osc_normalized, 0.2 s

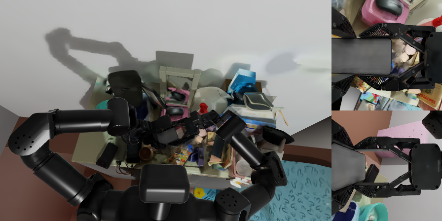R 315 -2 238, -34 84 -42, 93 37 -1, 68. L 305 22 234, 15 -40 -90, -93 -37 1, 68. Camera 35 -7 1129, 43 3 -90, 10 -99 2

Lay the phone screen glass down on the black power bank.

[0.000, 0.000, 0.000, 0.000, 0.000, 0.000, -0.07, -0.001, -0.004, 0.002, -0.002, -0.006, -0.001, -0.01]
